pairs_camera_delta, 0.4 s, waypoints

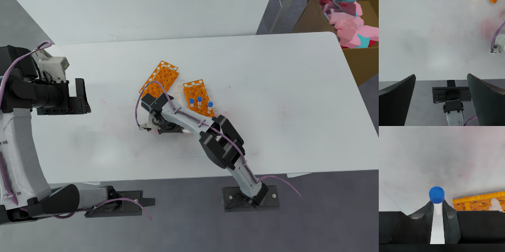R -38 20 857, 8 34 94, 2 -94 34, 13. L -366 -55 606, -1 -12 99, 100 -2 1, 87. Camera 852, -2 -36 -93

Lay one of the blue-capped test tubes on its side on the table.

R: position x=+3 y=+6 z=+11 rotation rx=-1.9 ry=+3.6 rz=-4.2 grip=-13 | L: position x=+0 y=+0 z=+0
